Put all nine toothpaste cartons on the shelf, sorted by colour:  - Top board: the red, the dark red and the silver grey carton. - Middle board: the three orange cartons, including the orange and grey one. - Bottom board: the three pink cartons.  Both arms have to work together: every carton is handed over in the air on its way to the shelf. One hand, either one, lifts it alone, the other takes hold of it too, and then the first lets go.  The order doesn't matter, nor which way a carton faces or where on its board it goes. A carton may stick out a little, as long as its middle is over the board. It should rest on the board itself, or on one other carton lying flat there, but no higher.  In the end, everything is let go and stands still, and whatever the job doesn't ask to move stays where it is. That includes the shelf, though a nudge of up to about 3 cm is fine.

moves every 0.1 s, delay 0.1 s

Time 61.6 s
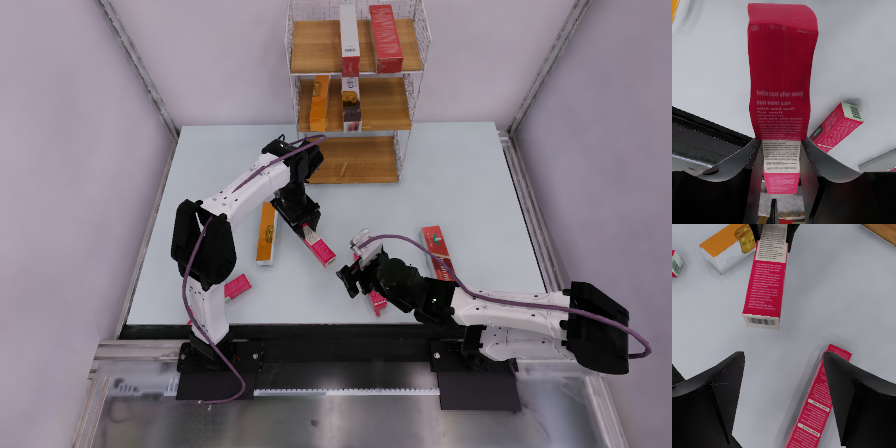C560 R500700340434532568571497570067 L475707362501600497578501563027

R495509496497499499500 L496492501502492499490
R497506497 L495492500502494499490
R498502499 L495492500502496499490
L494493500502496500490
L495493500502497500490
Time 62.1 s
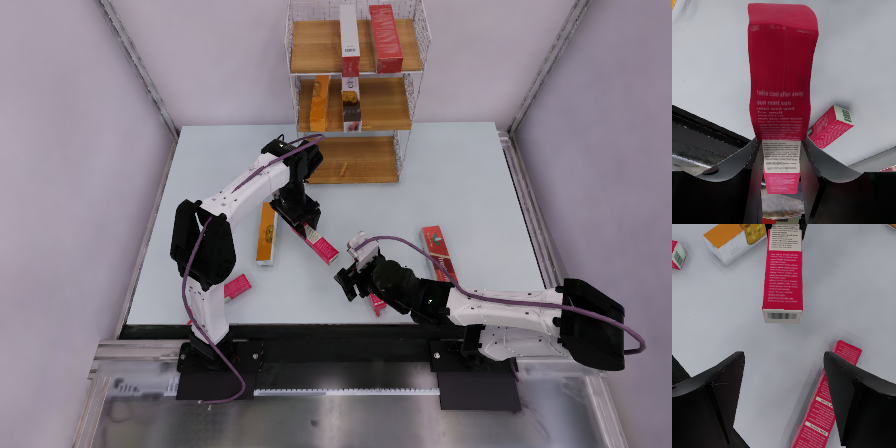C560 R498703338434535566570498571067 L475706362501600497573501568028

L497495499
L498498499
L498501498
L498503499
L499502499
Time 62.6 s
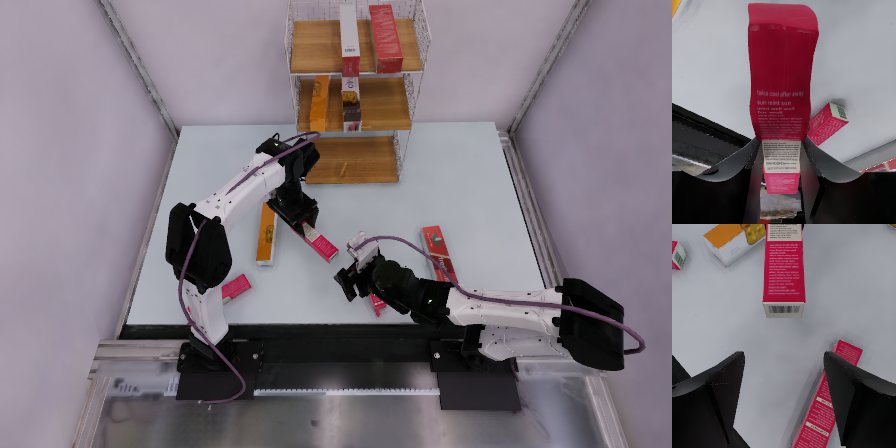C560 R498703338434535566570499571067 L474704362502600499571499570028

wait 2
R496499504500499499500
R491499508499499499500
R479499520498498498500
R468494530498498498500
R461490541
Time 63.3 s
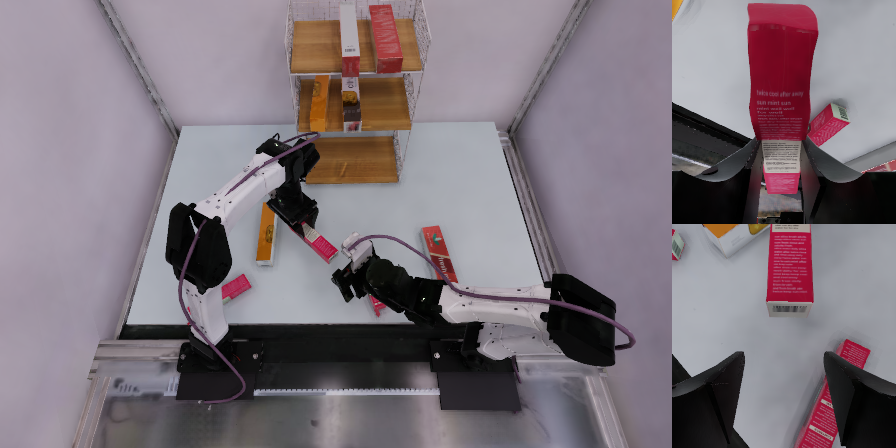C560 R495706340434540564569498572067 L474705362502600499571499570028

R460489542
R468489533502499502500
R476488526503499502500
R486486517503499503488
R491486514503500503488
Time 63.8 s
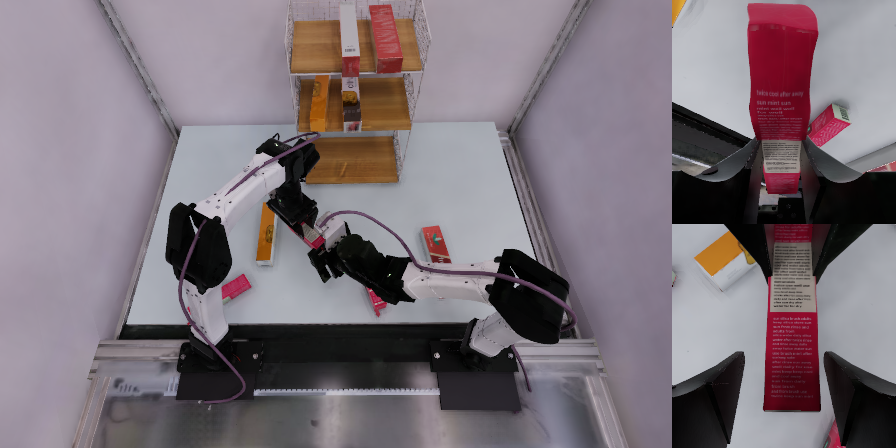C560 R483707351435542563569499572066 L474705362501600499571500570028

R496487511503500502460
R498488509503501502460
R499488508502501501460
R499488506502500502468 L503501504
R499488505502500502468 L503501503
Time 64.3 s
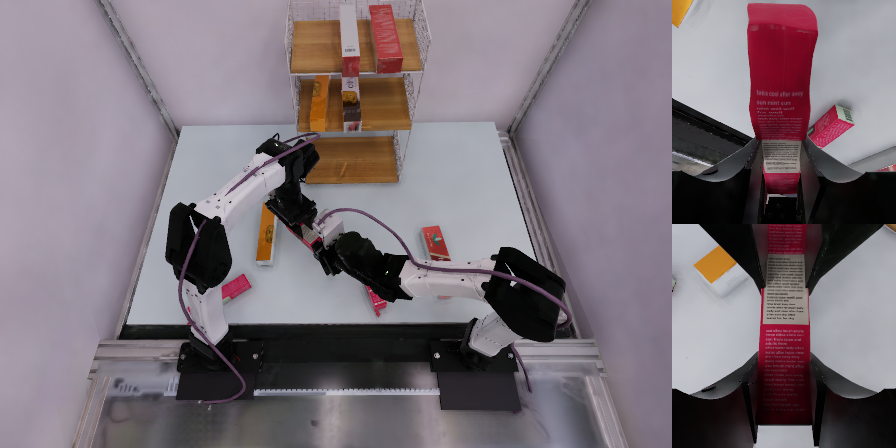C560 R482707352435542563569499572033 L473705361500600498571501570028

R500488504502500502468 L503501503
R499488504 L503500503501501498540
R500488504 L502499503501500498540
R500488504 L502498502501500499537
R500488505 L501498499
R500488504 L499490500501501499500
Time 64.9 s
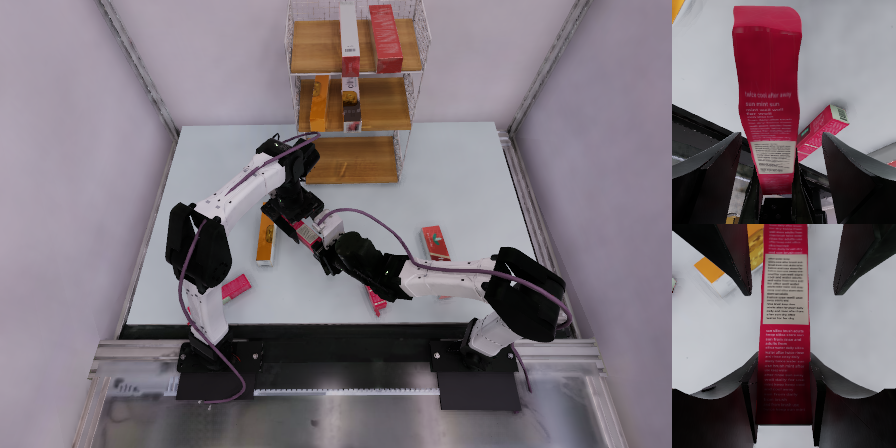C560 R482707352435542563569499572034 L474705363502600500571499570067

R500488505 L496483502503501498500
R500488505 L493464506507501496500
R500488505502501502490 L488449508511501494500
R504489508503506502490 L480444503512507493500
R508490509503510502490 L474446495511513493500
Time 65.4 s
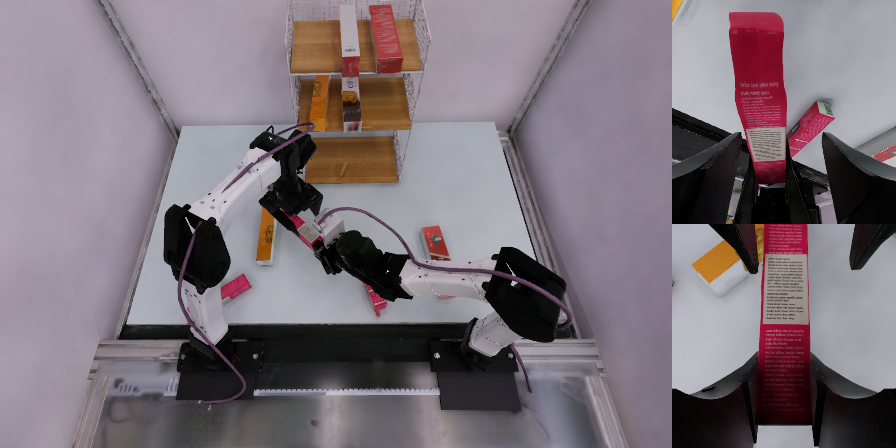C560 R483707352435542563569498572034 L473698367505600507571491570067

R520496516503521502490 L466469481506525496500
R530501521503530502490 L463491473501535499500
R541506527503540503490 L459513465497544502500
R548511531503546503490 L457525461495549504500
R551518540502548502490 L457528461497553504500
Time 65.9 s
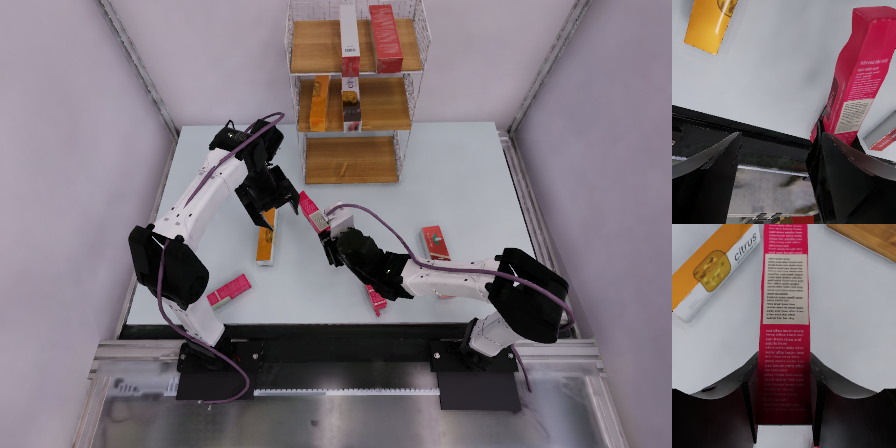C560 R490704360452537580585498553034 L460691361511599509587486547067

R550525546501547500490 L457525464499554503500
R540528550500538499490 L456523466501555502500
R534525549500530498490 L456523467501555502500
R523521544500519498490 L455525467501556503500
R514519541500512499490 L455526468501556504500
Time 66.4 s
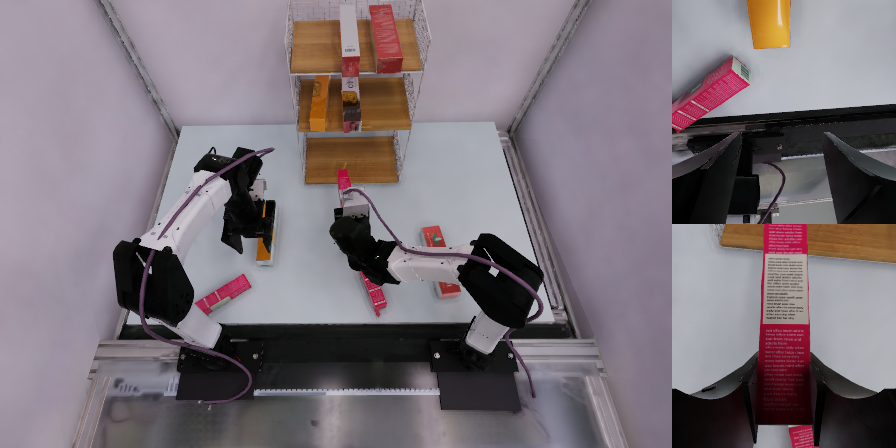C560 R502709378489535593599499512034 L443701348509600498599491492067

R507519543500507499490 L454527469503556504500
R503520546500504499490 L452527471503555504500
R499521554 L456525474504551504500
R497523560 L460523477503547504500
R496524566 L470518484503538503500
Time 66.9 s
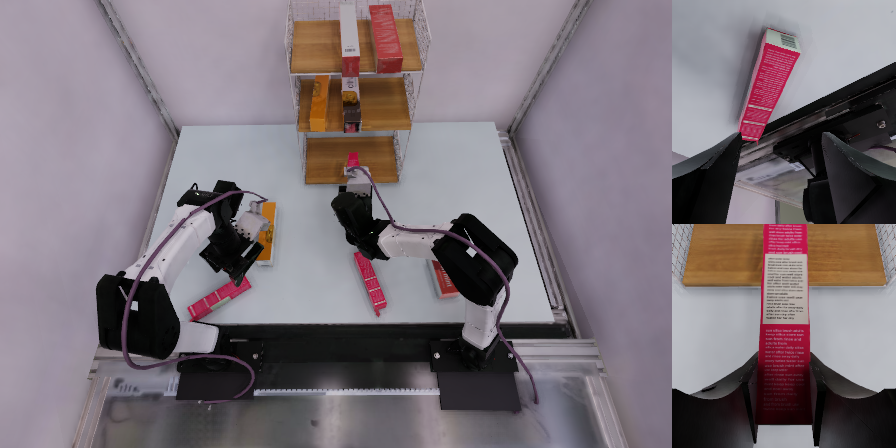C560 R505712397499534594600499502034 L428711335503600495578495438067

R496526568 L478514489502529503500
R496528563499498498490 L487508494501519502500
R496530558499498498490 L493506496500512502500
R496535542498498498490 L496504496499507501500
R496538529498498498490 L497504495498504501500
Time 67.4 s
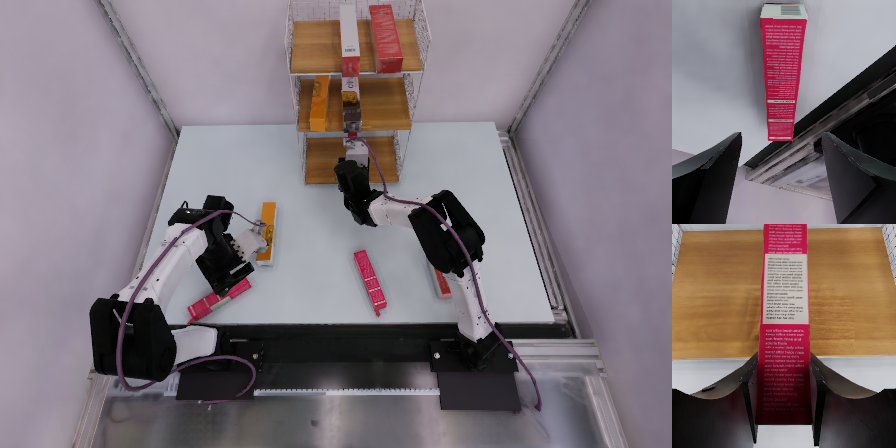C560 R505717423500533594600500500034 L422715333500600499558499419067

R497538514497498498490 L497504494498503501500
R497535508498499498490 L497504493498502501500
R497526506 L498503493
R498520507 L499501495
R499513504501500500533 L499500498
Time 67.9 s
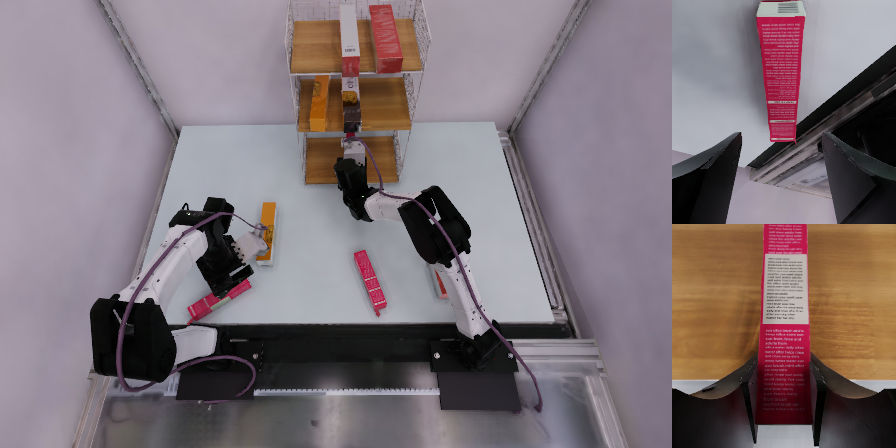C560 R504726429499536593600498502034 L421716332499600498556499417067

R500510501500500500533
R501511500500500500531
R501514498
R501515497
R502516497497500498500
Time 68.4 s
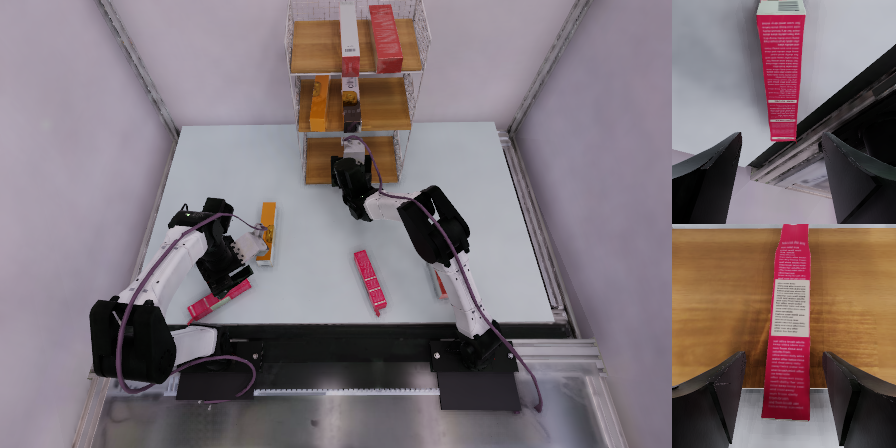C560 R503724430498533594600500502065 L421716332499600498556499417067

R502517497497500498500
R502517496497500498500
R502517496497500498500
R502516497497500498500
R502516497497500498500
R502514497497500498500
R502509497
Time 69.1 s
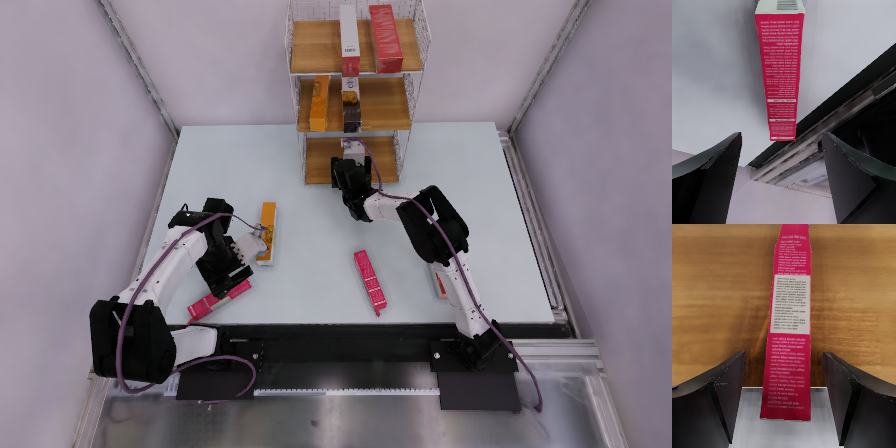C560 R503727430498534594600499502065 L421716332499600498556499417067

R501504498
R501502498
R501502498
R501502498
R501502498
R501502498
R501502498
R501501499
R501501499
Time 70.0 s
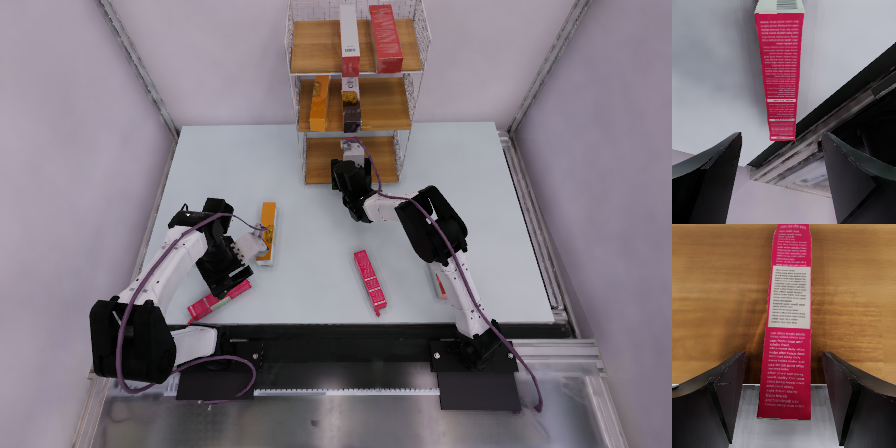C560 R504728430498535594600498502065 L421716332499600498556499417067

hold
hold
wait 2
R500494494 L501507500
R500490489 L501514501
R501478474501501500500 L501528502
